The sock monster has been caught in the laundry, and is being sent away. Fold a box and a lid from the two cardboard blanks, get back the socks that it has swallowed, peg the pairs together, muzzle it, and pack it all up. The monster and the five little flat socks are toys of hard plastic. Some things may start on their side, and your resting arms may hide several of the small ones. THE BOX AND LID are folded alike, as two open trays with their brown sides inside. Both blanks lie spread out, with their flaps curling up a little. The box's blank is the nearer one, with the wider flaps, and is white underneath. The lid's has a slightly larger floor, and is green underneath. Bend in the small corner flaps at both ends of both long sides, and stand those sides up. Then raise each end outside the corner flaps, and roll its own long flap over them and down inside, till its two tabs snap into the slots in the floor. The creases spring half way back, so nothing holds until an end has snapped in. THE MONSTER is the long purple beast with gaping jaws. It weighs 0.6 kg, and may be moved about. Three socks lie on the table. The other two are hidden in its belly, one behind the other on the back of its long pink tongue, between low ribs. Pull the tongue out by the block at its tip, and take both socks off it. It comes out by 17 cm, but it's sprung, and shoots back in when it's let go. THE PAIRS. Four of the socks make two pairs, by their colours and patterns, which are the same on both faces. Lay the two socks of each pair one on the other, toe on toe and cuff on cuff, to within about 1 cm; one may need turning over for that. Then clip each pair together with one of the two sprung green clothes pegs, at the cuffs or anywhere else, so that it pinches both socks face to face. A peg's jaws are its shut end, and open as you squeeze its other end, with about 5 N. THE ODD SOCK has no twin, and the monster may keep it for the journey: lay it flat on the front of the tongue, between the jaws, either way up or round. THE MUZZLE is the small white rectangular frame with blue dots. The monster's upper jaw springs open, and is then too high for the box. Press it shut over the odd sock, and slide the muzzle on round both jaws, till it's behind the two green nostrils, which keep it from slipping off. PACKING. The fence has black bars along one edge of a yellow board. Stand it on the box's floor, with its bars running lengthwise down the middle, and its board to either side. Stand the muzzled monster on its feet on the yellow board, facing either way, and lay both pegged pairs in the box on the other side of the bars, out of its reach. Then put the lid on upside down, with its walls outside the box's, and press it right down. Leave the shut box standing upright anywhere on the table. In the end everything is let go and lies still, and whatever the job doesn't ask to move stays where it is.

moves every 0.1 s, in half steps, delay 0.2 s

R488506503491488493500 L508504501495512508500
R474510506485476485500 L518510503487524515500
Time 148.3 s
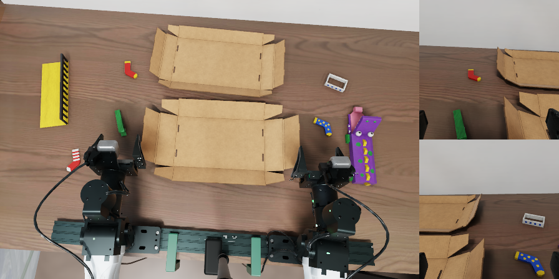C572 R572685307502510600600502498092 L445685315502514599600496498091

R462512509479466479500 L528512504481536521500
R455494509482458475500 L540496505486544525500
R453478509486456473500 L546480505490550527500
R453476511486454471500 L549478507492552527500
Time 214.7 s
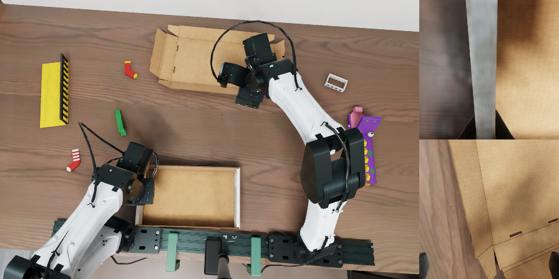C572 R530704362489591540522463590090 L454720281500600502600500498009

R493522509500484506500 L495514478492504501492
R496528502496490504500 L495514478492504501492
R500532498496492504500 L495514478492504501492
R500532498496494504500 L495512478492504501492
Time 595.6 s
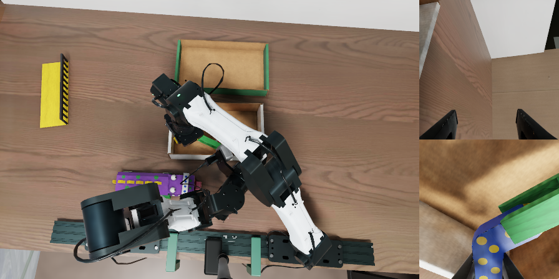C572 R482715323487599496557504418018 L537691305561516577521402503046

R513562481489496489490
R511562483489496489490
R511562481489496489490
R511552483491496489490
R507542485493496492490
R507536487493496492490
R507538489493496492490
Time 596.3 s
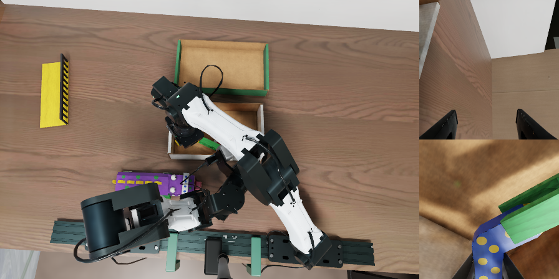C572 R482718322489599494557502418018 L537691305561516577521402503046

R507536489493496492490
R507536489493496492490
R507536489493496492490
R507536489493496492490
R507536489493496492490
R507536489493498492490
R507536489493498492490
R507530489496498494490
R505524490496498494490
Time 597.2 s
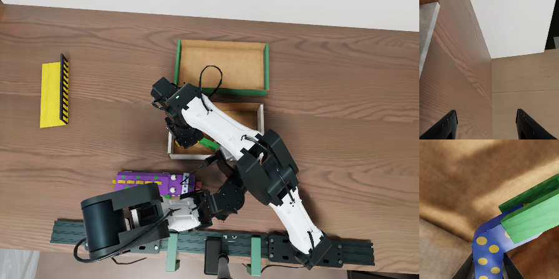C572 R482719322489599494558501418018 L537691305561516577521402503046

R505522490496498494490
R505522492496498494490
R504522494496498496490
R504522494498498496514 L470498498498500504500
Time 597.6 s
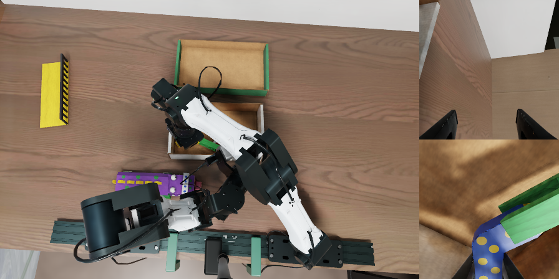C572 R482720321490599493558500418018 L537691305561516577521402503046

R504520494498498496512 L439496494496500506500
R505522492496498494510 L419492493497502508500
R505522492496498494500 L444492498496504504500
R505520492496498496500 L444498500497504508500
R504522494 L438504498495506510500
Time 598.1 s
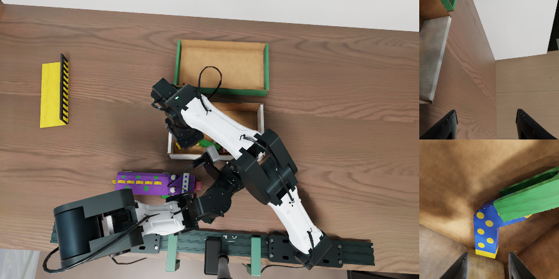C572 R482720321490599493558500418030 L527690303560519578524403505046

R505522492496498496500 L422500495495506510500
R505522492496498494500 L446496498496506506500
R505522492496498494500 L448496496499508508500
R505520492496498496500 L439504494497508514500
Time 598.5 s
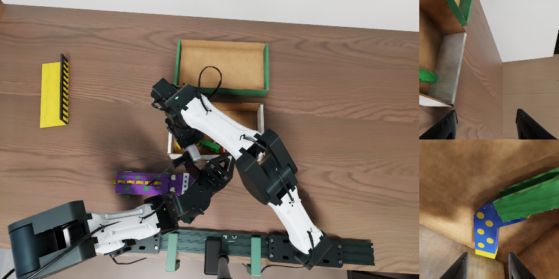C572 R482720321490599493558500418030 L515689303560523577528404508046

R504522494 L423500493497508514500
R503522492496498496500 L452492495499508508500
R505514492496498494500 L453494493499510508500
R505508492496498494500 L443502490497512512500
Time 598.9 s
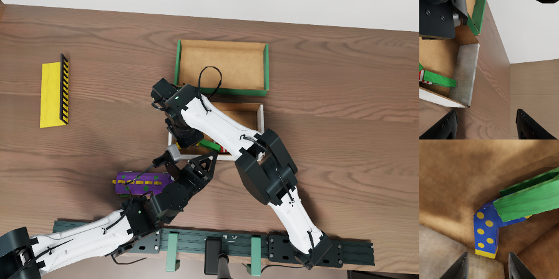C572 R482720321490599493558500418030 L503688302558528576532406510046

R504502494 L427498489497512512500
L455490491500512506500
R494490502 L459492487501516508500
R494478502 L449498485497516512500
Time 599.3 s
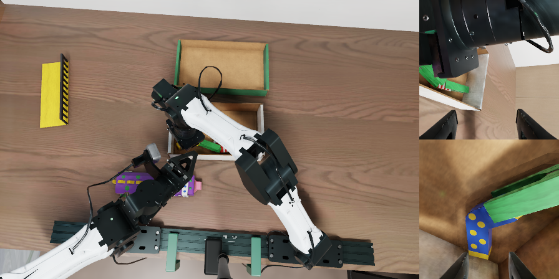C572 R483720320491599491558498419030 L490688302557532576536407513046

R494472504 L435484486501516510500
R494480504 L467468484504520506500
R494470504 L473456482508526503500
R496456504 L463462480505528508500
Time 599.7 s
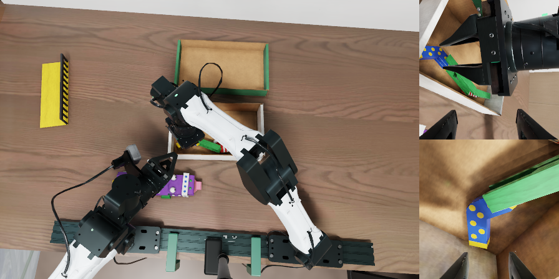C572 R484717320492599491558497419030 L477692302551541575541411520046

R494444506 L443464484505526510500
R494458506504498504500 L479458479510534505500
R519466511508490501505 L487458491515540507500
R545468511508484499505 L476462504513540511500
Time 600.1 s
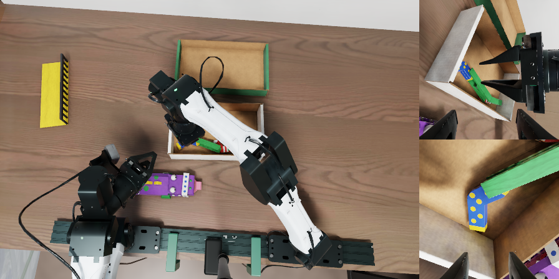C572 R484710320493599490558496419030 L464692301547548574544415528046

R567458512510478497500 L451468519511532517500
R557458516510484499500 L469466520519532517500
R567462520512482499506 L468466532522530523500
R577474513512478497506 L459472543516526525500
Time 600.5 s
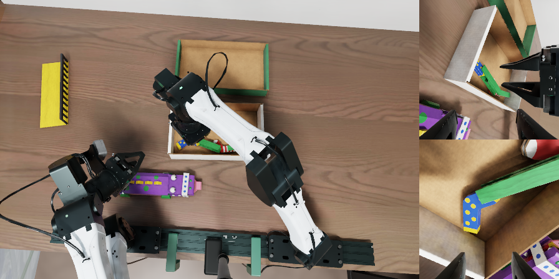C572 R489707321494599492564497423034 L457691301552555566548418530046

R593478514512474495500 L441482554508520526500
R573476517512478497500 L451488541507514520500
R573476517512476497506 L447492546506512524500
R577478515514472497506 L441494554504512526500
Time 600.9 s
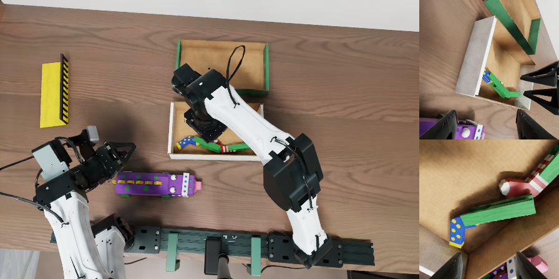C572 R500704322497600494570498429039 L450690307554559560558422524046

R593478516514470495500 L430494567500512530500
R575478515512476497500 L445498550500508524500
R573478515512476497506 L443498550500508524500
R577482513512472495506 L438500556498508524500
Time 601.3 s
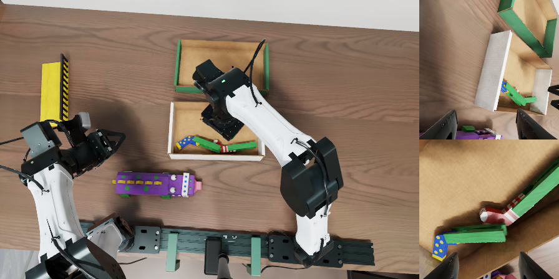C572 R512702324498600499578501437045 L442692315550566556567430523046

R591482512512470495500 L430504567496510526500
R573480511512476495500 L445502550499508522500
R573480511512474495506 L445502550498510524500
R577482511512472495506 L442502556496510524500
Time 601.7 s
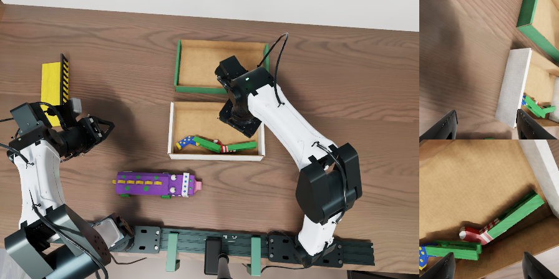C572 R524701326499600503584502447050 L433694323544574551575438524046

R593482512512470493500 L434504567494512526500
R575484509510476495500 L451506547493510520500
R571484509510474495500 L449508546493510520500
R575486509510472495500 L445508552493510522500
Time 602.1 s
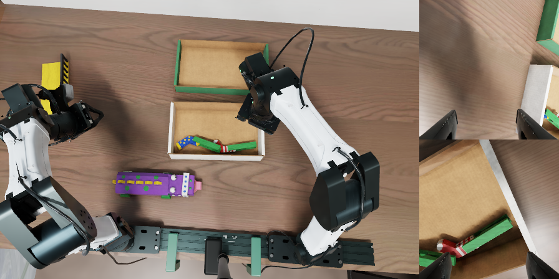C572 R536699328500600507590503456056 L424695331536580547582449524046

R591484510512470493500 L436510562492512525500
R571484505510474495500 L451510545493510520500
R569484505510472495500 L449510546491510521500
R573486507512470495500 L443510552491510523500
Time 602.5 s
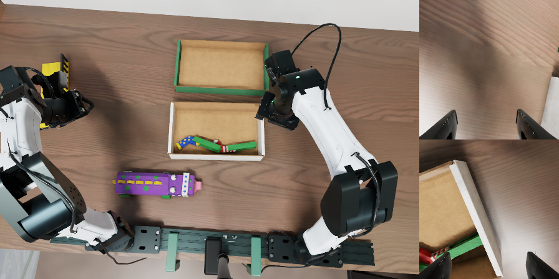C572 R548697330501599512594503466056 L416697339529586542588459523046

R587484508512468495500 L434512565490512525500
R564486502508474495500 L449514548491510519500
R560486502508470497500 L449514548491510521500
R566488504510470497500 L445514550490510523500
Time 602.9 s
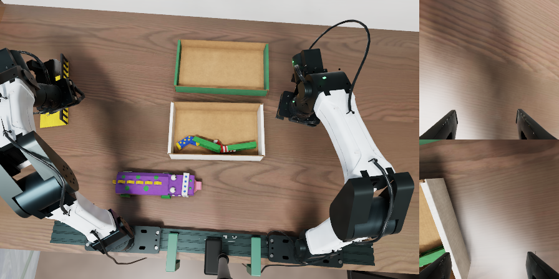C572 R560696332502599517597502477056 L407698347521590537593470522046

R583484506512468497500 L436516562490510525500
R558486504510472499500 L449518546491510519500
R526490500506478502500 L447520544489510519500
R500492498504484504500 L447516546489510521500
